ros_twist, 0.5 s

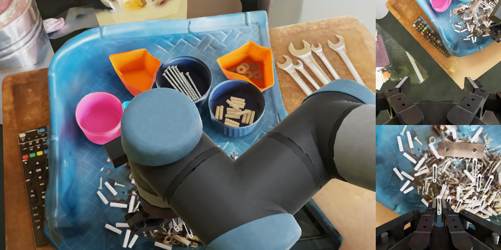R 288 43 71, -1 -1 -100, 35 -94 0, 6. L 335 277 305, 0 0 -100, -66 -75 0, 85. Camera 84 58 742, 46 -9 -88, -19 -98 0

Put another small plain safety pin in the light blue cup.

right_twist: {linear: {x: 0.088, y: 0.009, z: 0.014}, angular: {x: 0.00, y: 0.00, z: -0.05}}
right_gripper: {position: 0.000}
left_twist: {linear: {x: 0.000, y: 0.000, z: 0.000}, angular: {x: 0.00, y: 0.00, z: 0.00}}
left_gripper: {position: 0.085}
